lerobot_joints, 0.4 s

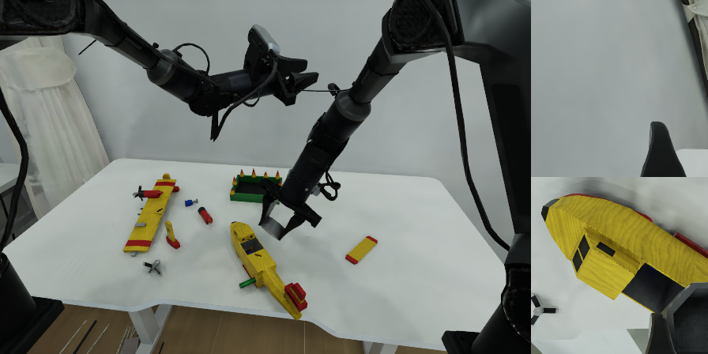R joints 30 125 -64 46 37 17, 273 -27 109, -13 42 -90, -44 -83 -33, 46. L joints -30 115 -73 38 -52 -6, 423 -77 398, 47 -87 11, -80 -48 -37, 40. Camera -175 -57 511, 85 9 -52, 11 -99 0
{"right_j1.pos": 29.8, "right_j2.pos": 124.9, "right_j3.pos": -64.2, "right_j4.pos": 45.8, "right_j5.pos": 36.7, "right_j6.pos": 17.3, "right_grip.pos": 46, "left_j1.pos": -29.9, "left_j2.pos": 114.8, "left_j3.pos": -72.9, "left_j4.pos": 38.4, "left_j5.pos": -52.4, "left_j6.pos": -5.6, "left_grip.pos": 41}

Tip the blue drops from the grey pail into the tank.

{"right_j1.pos": 28.7, "right_j2.pos": 126.6, "right_j3.pos": -61.4, "right_j4.pos": 39.5, "right_j5.pos": 23.6, "right_j6.pos": 16.3, "right_grip.pos": 0, "left_j1.pos": -29.9, "left_j2.pos": 114.8, "left_j3.pos": -72.9, "left_j4.pos": 38.4, "left_j5.pos": -52.4, "left_j6.pos": -5.6, "left_grip.pos": 41}
